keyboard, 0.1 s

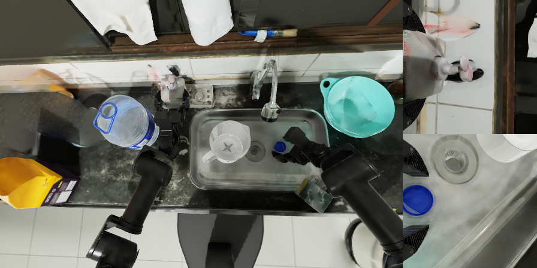R 260 921 128, -35 89 29, 65 0 76, 72. L -177 772 332, 0 21 98, 100 -1 0, 80. Camera 944, -8 98 20, 100 8 0

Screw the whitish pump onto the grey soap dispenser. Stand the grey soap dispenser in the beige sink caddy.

R> r1 x41 L> r1 z19
